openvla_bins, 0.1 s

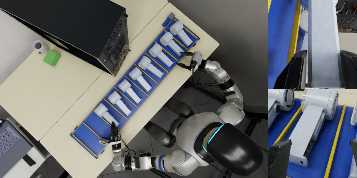R 251 -169 787, -88 -33 33, 37 -92 7, 56. L -112 189 786, -16 -97 18, -1 -18 -98, 29. Camera 867, 0 -6 -100

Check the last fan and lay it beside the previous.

128 128 128 128 128 128 175 128 128 128 128 128 128 49
